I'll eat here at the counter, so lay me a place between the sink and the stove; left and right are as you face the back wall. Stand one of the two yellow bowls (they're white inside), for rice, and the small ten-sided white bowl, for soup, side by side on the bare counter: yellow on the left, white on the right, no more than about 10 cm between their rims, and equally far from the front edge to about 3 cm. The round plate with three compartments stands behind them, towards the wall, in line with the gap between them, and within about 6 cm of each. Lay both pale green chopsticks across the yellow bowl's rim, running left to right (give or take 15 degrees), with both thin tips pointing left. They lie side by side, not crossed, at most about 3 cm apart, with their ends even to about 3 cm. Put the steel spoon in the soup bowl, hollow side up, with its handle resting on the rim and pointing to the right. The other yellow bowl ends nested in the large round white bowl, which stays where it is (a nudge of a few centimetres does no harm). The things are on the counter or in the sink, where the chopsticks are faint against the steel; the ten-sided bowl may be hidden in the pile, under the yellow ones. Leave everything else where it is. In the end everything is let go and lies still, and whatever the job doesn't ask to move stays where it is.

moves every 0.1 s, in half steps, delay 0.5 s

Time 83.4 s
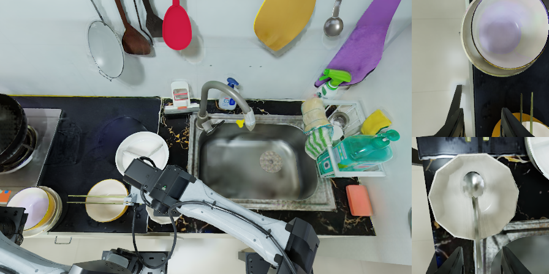C565 R473671281482598511501489599030 L378664259470595513505489599031

done
